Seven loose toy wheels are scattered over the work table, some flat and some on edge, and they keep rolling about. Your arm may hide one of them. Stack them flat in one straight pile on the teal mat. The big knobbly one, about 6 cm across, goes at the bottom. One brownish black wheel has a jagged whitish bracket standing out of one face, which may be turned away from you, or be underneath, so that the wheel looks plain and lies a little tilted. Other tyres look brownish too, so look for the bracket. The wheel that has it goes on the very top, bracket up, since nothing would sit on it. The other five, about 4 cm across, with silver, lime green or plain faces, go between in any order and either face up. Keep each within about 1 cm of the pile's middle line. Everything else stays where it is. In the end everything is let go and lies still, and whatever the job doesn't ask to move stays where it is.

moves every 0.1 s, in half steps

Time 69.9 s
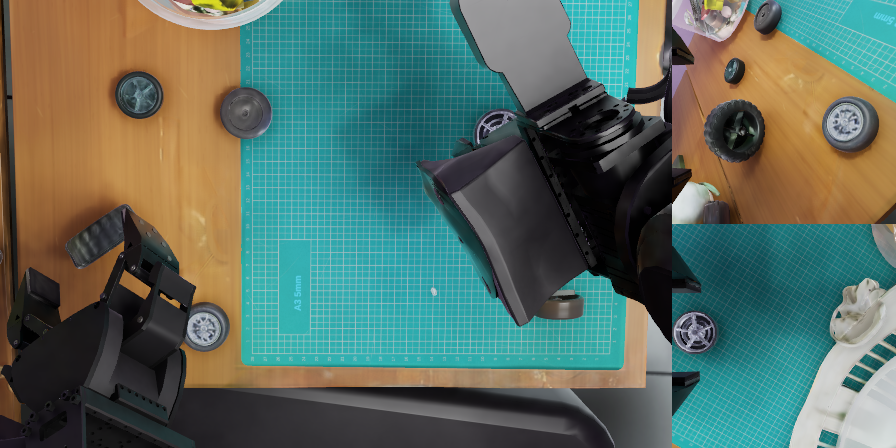C597 R535668249491598515587500550058e579581184 L463658231477575562419521445077e419568194

hold
hold
hold
L500524500
L500544500500496500500
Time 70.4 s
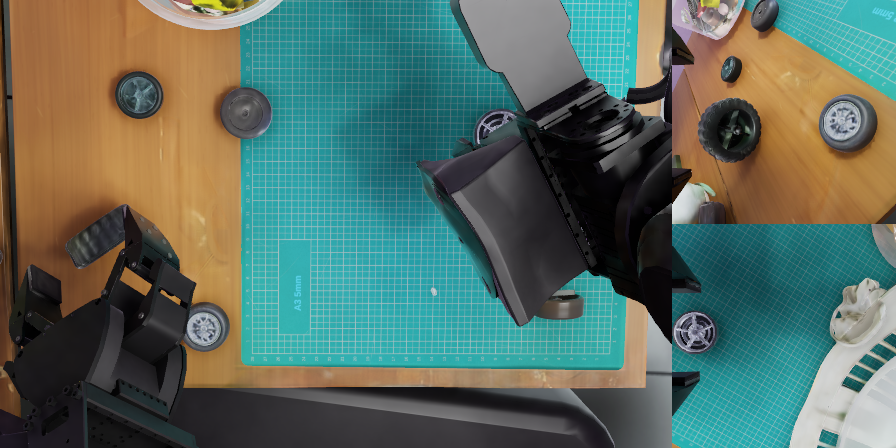C597 R535668249491598515587500550058e579581184 L462661231477575562420521444077e419570193

L499548496
L504536499500496500500
L502520500e497524477
L504516501e495520477
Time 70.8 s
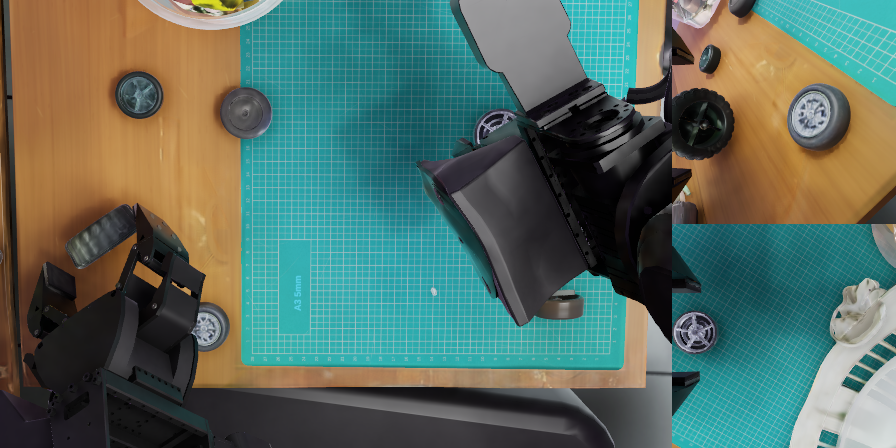C597 R535668249491598515587500550058e579581184 L463667230475575562421521443077e421575189

L498518500
L498518500
L500516500
L504516499
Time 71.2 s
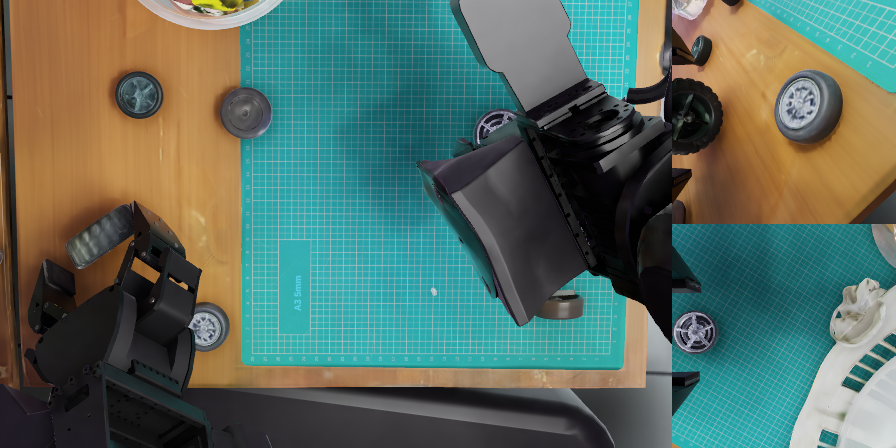C597 R535668249491598515587500550058e579581184 L462670230475575561421521442077e421577187

L504516499
L504516499
L502508500e498510486
L504502501500500500468e495508489
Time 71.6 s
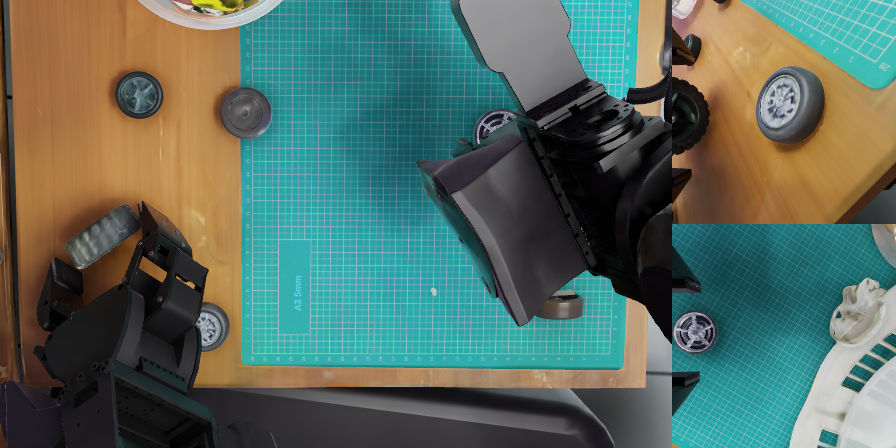C597 R535668249491598515587500550058e579581184 L463673230475575561421521443073e422579185

L500500500500500500468
L500500500500500500476
L498502500500500500488
L498502500500500500488
L500500500500500500488
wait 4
L500476500
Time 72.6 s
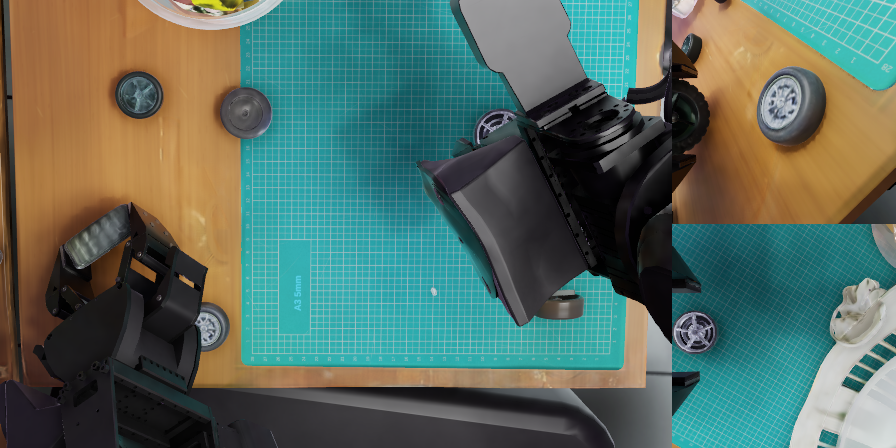C597 R535668249491598515587500550058e579581184 L462672230475575561421521442058e421579185

L500450500
L514458502496494485490
L528478500490488472490
L537492495484484468490
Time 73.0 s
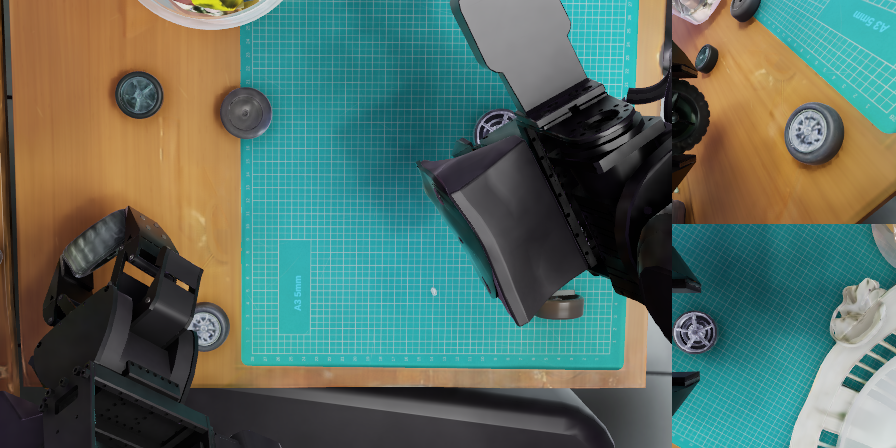C597 R535668249491598515587500550058e579581184 L464667230479579557425525438058e417576186

L541496495484482468490
L539496495486482468490
L537496495486482468490
L537498495486484468490
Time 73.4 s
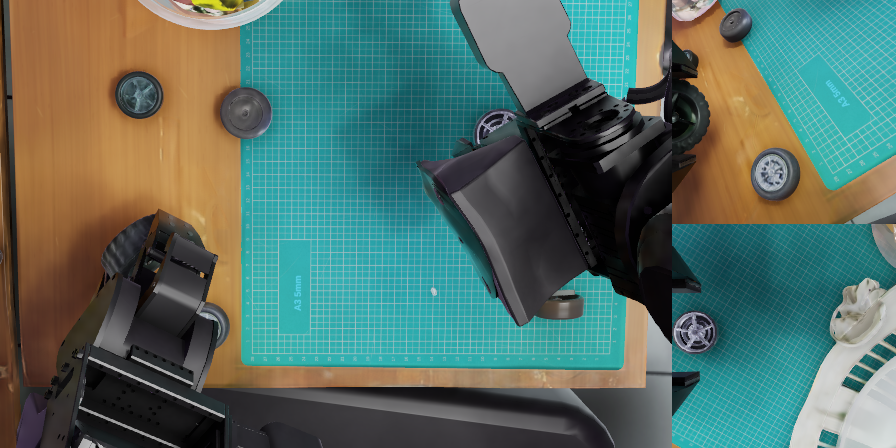C597 R535668249491598515587500550058e579581184 L472667228493589545442533426058e412577182

L539498497486484466490
L537500497486482466490
L535500497486482468490
L537498497484482468490
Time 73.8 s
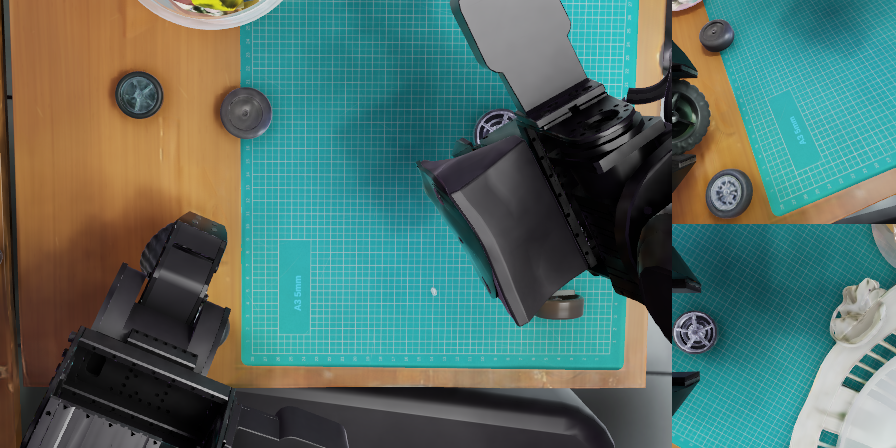C597 R535668249491598515587500550058e579581184 L479668227510593535459536416058e409579176

L534498499484482468490
L534498501486482468490
L533500498486482468490
L533502498486482470490
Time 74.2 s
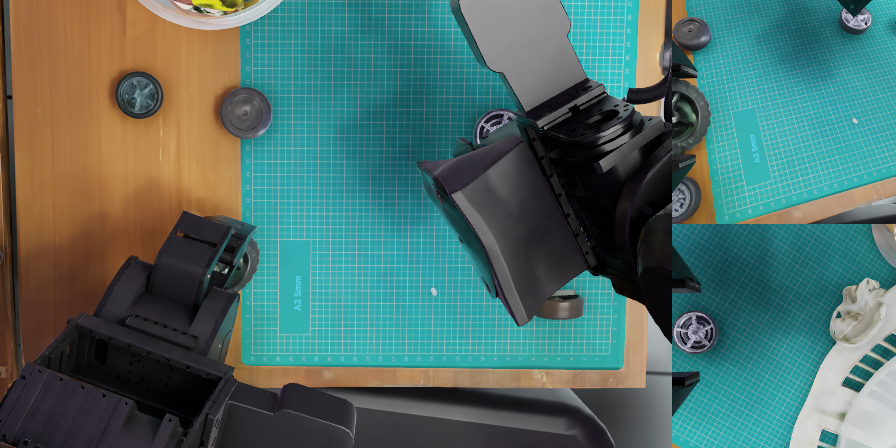C597 R535668249491598515587500550058e579581184 L487668225527592527478533408058e408581171

L530502500486482470490
L533502498486484468490
L534502499486484468490
L531504498486482470490
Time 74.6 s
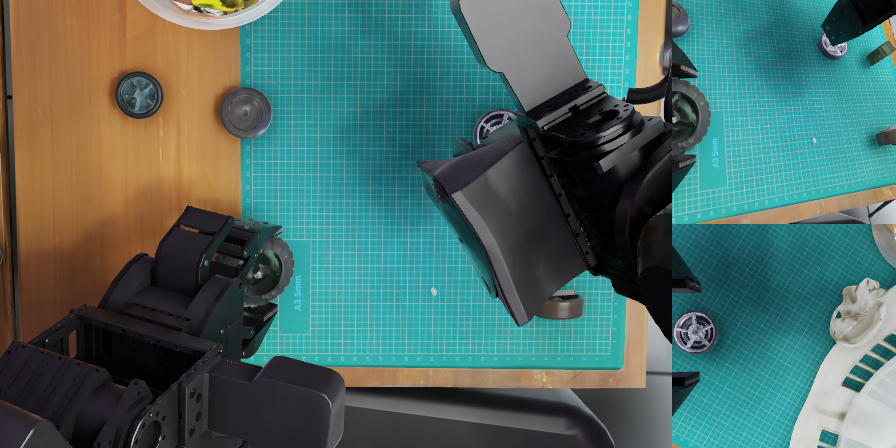C597 R535668249491598515587500550058e579581184 L493669224545587521496526404058e408584166

L533502498486482470490
L534504499486482470490
L533504498486482470490
L518502500490490481490
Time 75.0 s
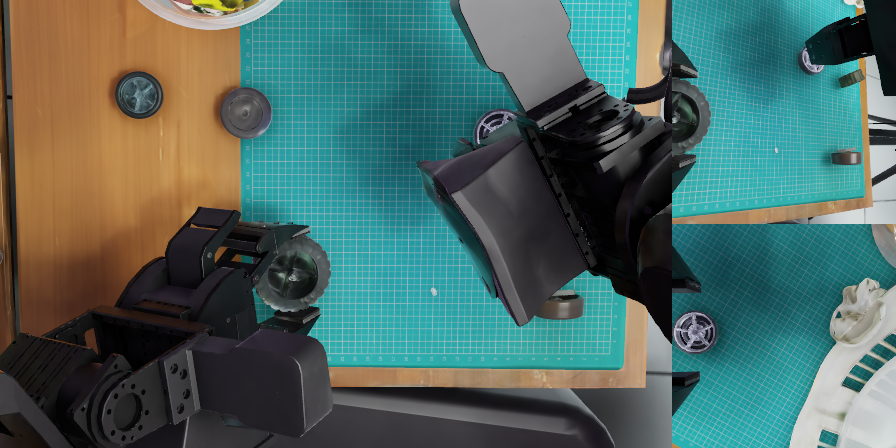C597 R535668249491598515587500550058e579581184 L500670224559578519511516402058e410587162

L516504500492492483490
L522502501490490481490
L523504497490488481490
L512502500495492489490
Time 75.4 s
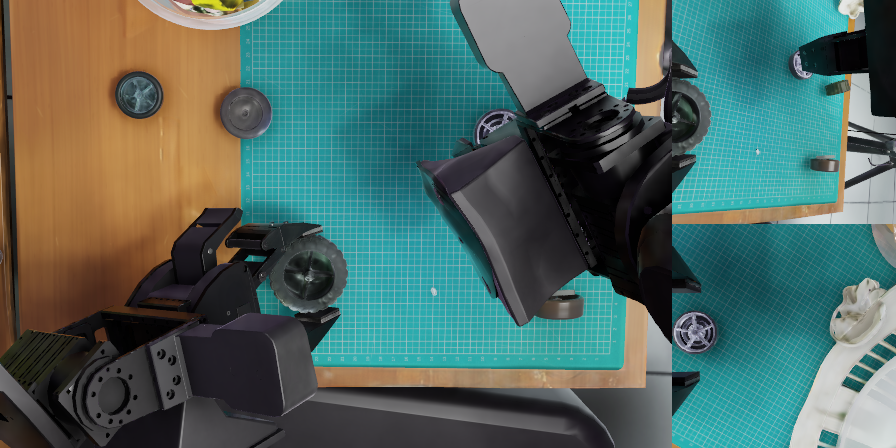C597 R535668249491598515587500550058e579581184 L503670223567572519519508402058e412589160

L512502500495494491490
L516500500494494487490
L518502500494494485490
L514504498494492487490
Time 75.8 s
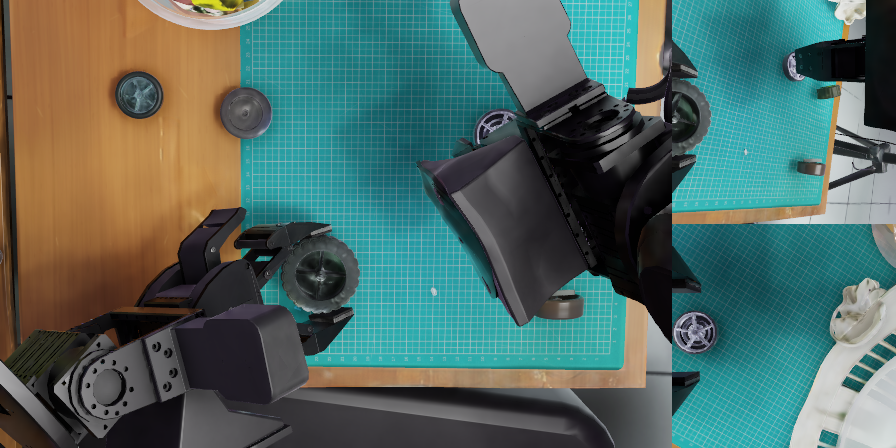C597 R535668249491598515587500550058e579581184 L505671223572567519524503403058e413590159

L512502498495494489490
L508500499497498494490
L504500503
L504498503
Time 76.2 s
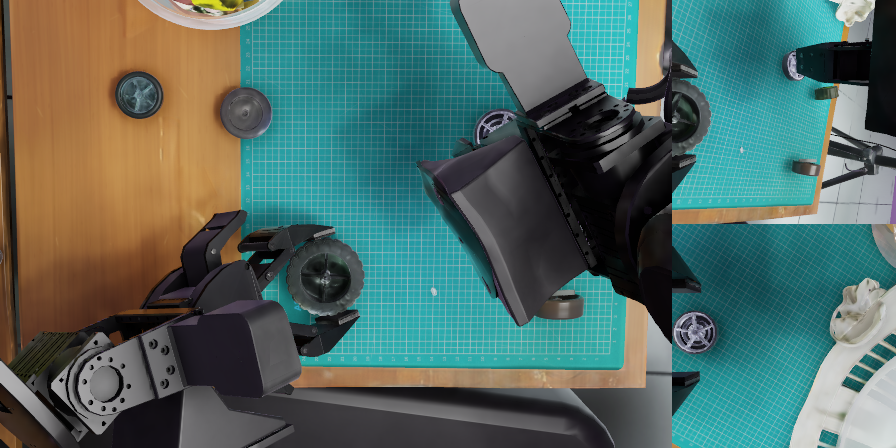C597 R535668249491598515587500550058e579581184 L506672222574565519525500403058e414591158

L506496503
L506496503
L504496503
hold
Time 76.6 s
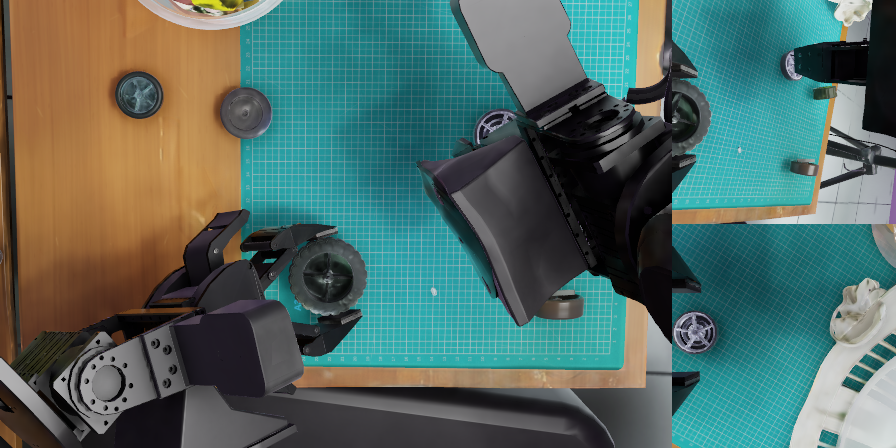C597 R535668249491598515587500550058e579581184 L507671223574564519525500403058e415591158

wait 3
L500506500
L500512498
L498516498
L496518497
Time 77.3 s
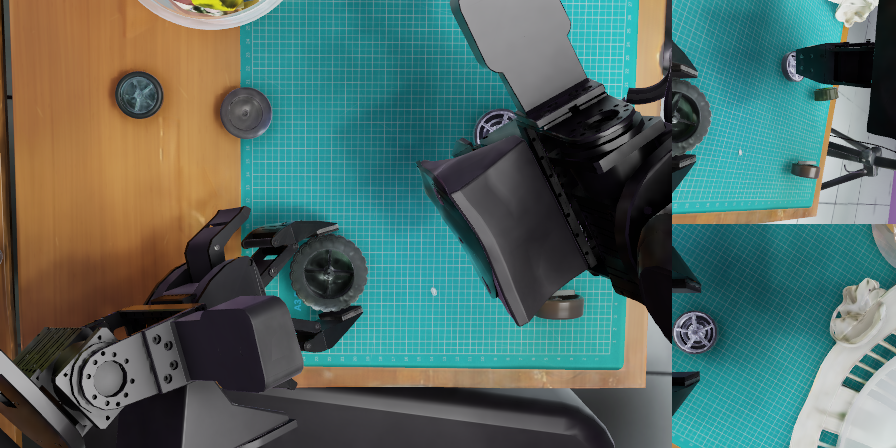C597 R535668249491598515587500550058e579581184 L507673223574564520526500403058e415591158

L499514496
L499508496502500502514
L500502498502500500514
L501502496500500500512
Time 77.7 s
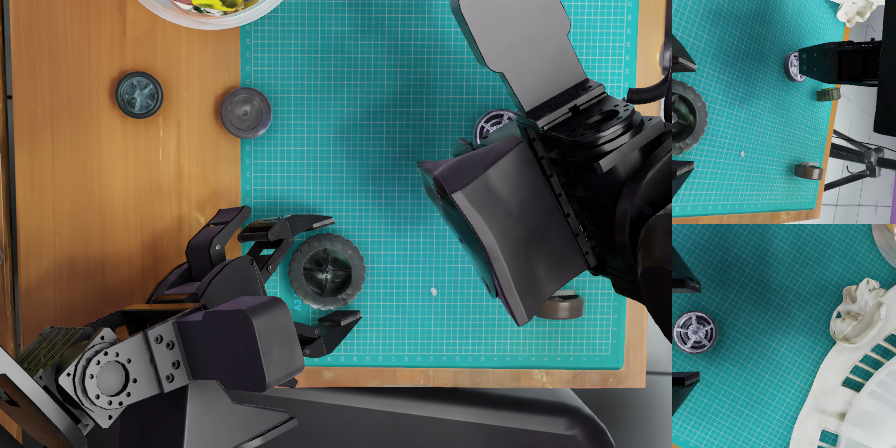C597 R535668249491598515587500550058e579581184 L507674223574564520526501403067e416592158

L499504496
L499504496
L499504496
L499504496
hold
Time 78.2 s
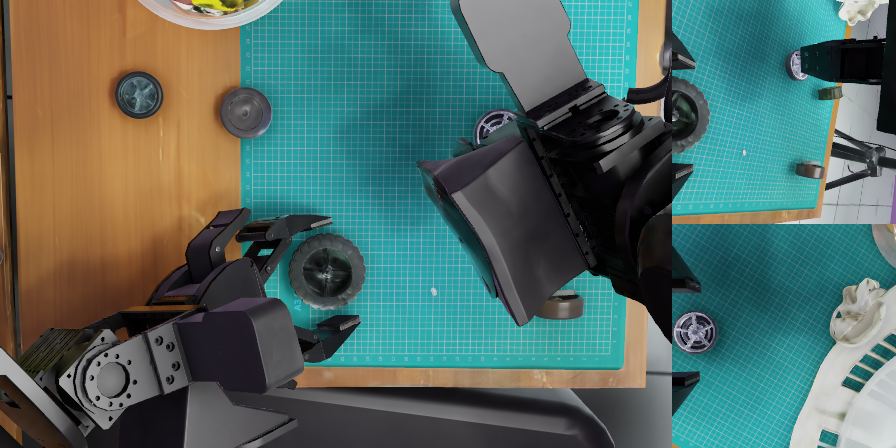C597 R535668249491598515587500550058e579581184 L507674223574564520526500403071e416592158

hold
hold
hold
R500516498 L490472499500500500483
R503530496 L482442496500500500483
